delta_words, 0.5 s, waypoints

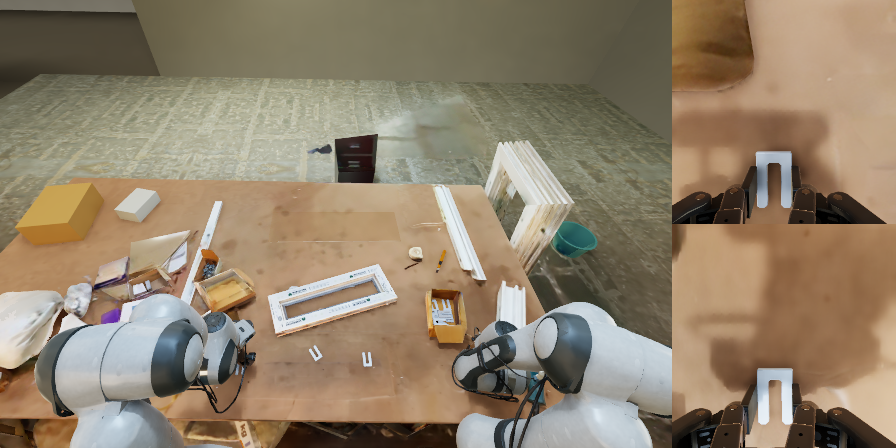R 487 1139 354, 0 100 0, -27 0 -96, 33. L -315 1138 370, 0 100 0, 100 0 5, 31. Camera 1151, 2 73 69, 100 -2 0

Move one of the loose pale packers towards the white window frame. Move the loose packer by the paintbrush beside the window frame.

R up 6 away 2 tipaway 0 close 32 L left 2 up 18 near 2 tipaway 0 close 31
